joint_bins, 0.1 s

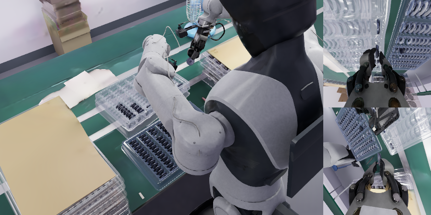R joints 30 -51 -39 -67 37 -47 65, 487 -210 262, -10 51 -86, 85 -40 -34, 8. L joints -8 -102 34 -34 -12 -41 -63, 511 -14 142, 0 0 -100, -99 -10 0, 8. Camera -251 548 1061, 53 -41 -74, -61 -79 0

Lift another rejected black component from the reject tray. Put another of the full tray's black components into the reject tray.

128 128 128 128 128 128 128 0 130 127 129 130 130 128 130 0
